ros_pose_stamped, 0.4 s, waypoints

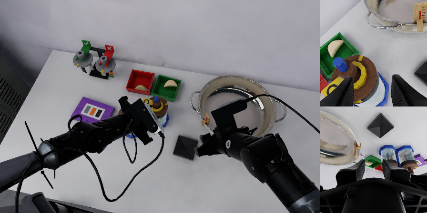R 277 -97 198, 43 33 -84, -58 81 2, 36. L 318 77 185, 66 -46 -59, -69 -68 -24, 33. Camera 22 -10 796, 47 10 -88, 20 -98 0
right_pose: {position: {x: 0.2771, y: -0.0970, z: 0.1982}, orientation: {x: -0.290, y: 0.914, z: 0.093, w: 0.267}}
right_gripper: {position: 0.0360}
left_pose: {position: {x: 0.3180, y: 0.0765, z: 0.1855}, orientation: {x: 0.800, y: -0.396, z: 0.445, w: 0.069}}
left_gripper: {position: 0.0335}

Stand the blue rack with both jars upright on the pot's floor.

right_pose: {position: {x: 0.3298, y: 0.0610, z: 0.1850}, orientation: {x: -0.372, y: 0.863, z: 0.133, w: 0.315}}
right_gripper: {position: 0.0358}
left_pose: {position: {x: 0.2645, y: 0.1905, z: 0.1907}, orientation: {x: 0.815, y: -0.321, z: 0.445, w: 0.186}}
left_gripper: {position: 0.0340}
